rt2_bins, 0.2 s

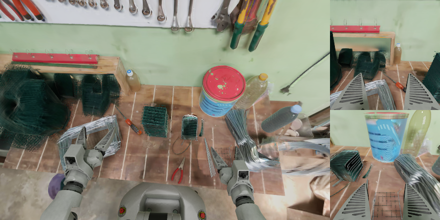R 467 -299 64, 80 4 -60, 5 -100 1, 99. L 514 241 181, 90 3 -44, 2 -100 -1, 119. Base. Camera 322 -86 857, 39 7 -92, 4 -100 -6

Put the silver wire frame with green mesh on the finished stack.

0 126 126 121 128 130 128 46 128 128 128 128 128 128 3 128 128 128
